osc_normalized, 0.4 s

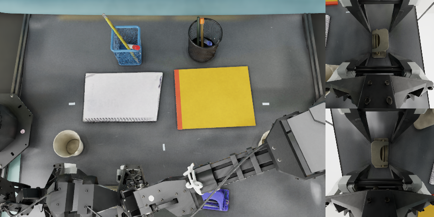R -173 108 26, -1 36 -93, 100 1 -1, 64. L -169 196 14, 0 -67 -74, -100 0 0, 64. Camera -160 -8 785, 28 3 -96, 1 -100 -2

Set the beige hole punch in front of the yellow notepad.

[0.002, -0.004, -0.006, 0.000, 0.000, 0.000, -1.00, 0.001, 0.000, 0.002, 0.000, 0.000, 0.000, -1.00]
